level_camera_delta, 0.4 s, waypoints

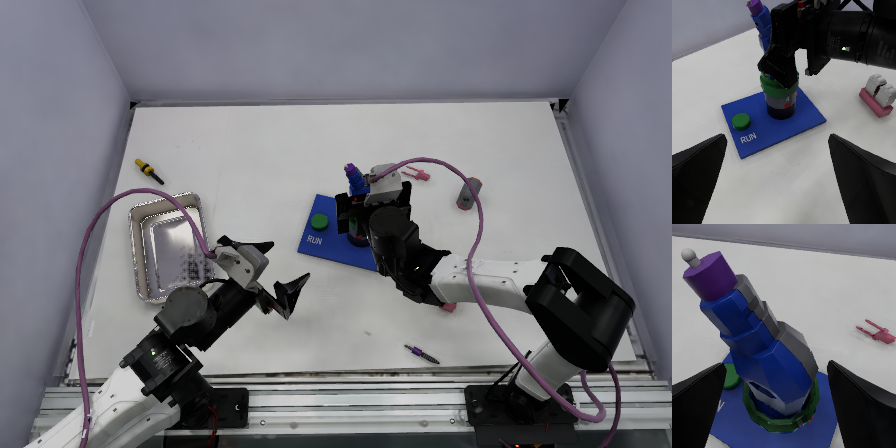R 60 798 516, -23 17 96, 97 1 23, 85. L -82 747 353, 67 -1 75, 75 -1 -67, 86. Camera 969, 0 87 50, 100 -1 0

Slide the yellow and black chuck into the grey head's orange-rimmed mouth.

R504481500499502499501 L500499500500500500501
